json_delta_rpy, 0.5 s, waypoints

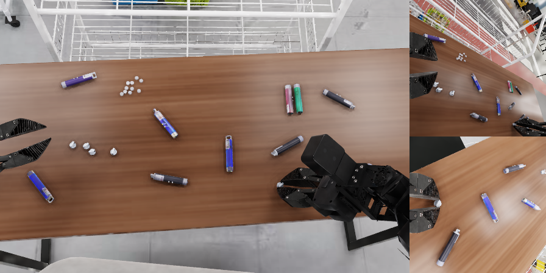R 338 -212 68, 28 45 -85, 84 -54 0, 11. L 428 219 147, 48 -72 -50, -87 -30 -39, 18. Camera 145 -10 901, 34 -6 -94, -6 -100 5

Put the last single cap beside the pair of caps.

{"right": {"position": {"x": 0.2, "y": 1.5, "z": 26.2}, "rotation": {"roll": -0.1, "pitch": -0.1, "yaw": 0.2}, "grip": 0.00}, "left": {"position": {"x": 0.1, "y": 0.1, "z": 0.0}, "rotation": {"roll": 0.0, "pitch": 0.1, "yaw": -0.1}}}
